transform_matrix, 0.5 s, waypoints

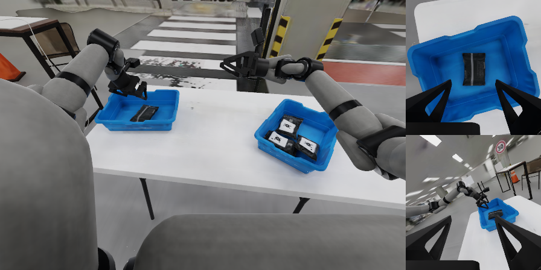R 604 -14 279, 4 99 10, 88 1 -48, 89. L 650 335 127, 41 -11 -91, -27 -96 0, 89. Base. Camera 63 59 501, 70 0 -72, 0 -100 1
right matrix: 0.480 0.876 0.040 0.604 -0.107 0.014 0.994 -0.014 0.871 -0.482 0.100 0.279; gripper: 0.089
left matrix: 0.873 -0.272 0.405 0.650 -0.248 -0.962 -0.112 0.335 0.420 -0.002 -0.907 0.127; gripper: 0.089
base: 0.000 0.000 0.000

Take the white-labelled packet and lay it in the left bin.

done
